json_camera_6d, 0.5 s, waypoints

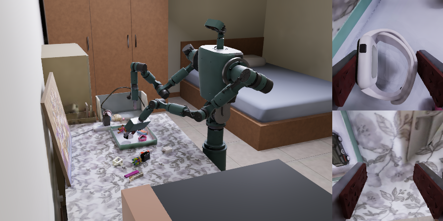R -212 -30 2235, 0 94 35, -13 -35 93, 43. L -227 148 2003, -55 65 52, 62 -10 78, 46. Camera 872, 0 -94 -34
{"right": {"position": [-0.212, -0.030, 2.235], "rotation": [-0.991, 0.043, -0.127, -0.134, -0.346, 0.929], "gripper": 0.043}, "left": {"position": [-0.227, 0.148, 2.003], "rotation": [-0.560, -0.752, 0.347, 0.620, -0.102, 0.778], "gripper": 0.046}}

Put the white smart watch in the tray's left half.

{"right": {"position": [-0.213, -0.030, 2.235], "rotation": [-0.991, 0.043, -0.128, -0.135, -0.346, 0.929], "gripper": 0.043}, "left": {"position": [-0.227, 0.164, 2.009], "rotation": [-0.565, -0.749, 0.347, 0.617, -0.103, 0.780], "gripper": 0.029}}
